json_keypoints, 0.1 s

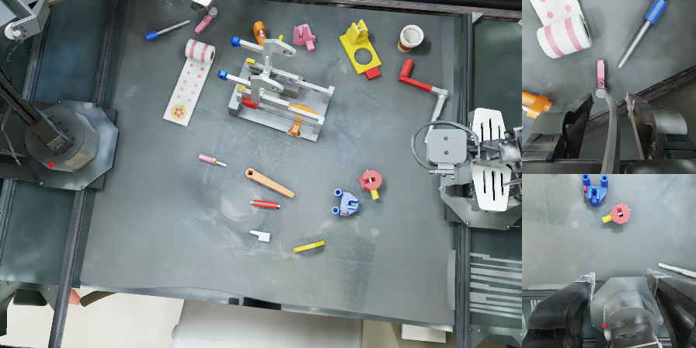R -36 -281 244, -1 25 -97, 100 2 -1, 50. L 332 221 98, 19 -5 -98, 51 86 6, 38. Camera -196 22 919, 19 1 -98, 9 -100 1
{"right": {"points": [-34.1, -311.1, 360.0, -70.7, -282.1, 244.0, -0.6, -280.6, 243.5]}, "left": {"points": [308.7, 227.0, 215.4, 346.7, 245.9, 99.5, 317.5, 196.3, 96.2]}}

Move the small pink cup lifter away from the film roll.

{"right": {"points": [-34.0, -311.1, 359.8, -70.8, -282.2, 243.8, -0.5, -280.7, 243.2]}, "left": {"points": [309.0, 216.3, 195.1, 346.8, 232.9, 78.8, 316.7, 183.4, 76.4]}}
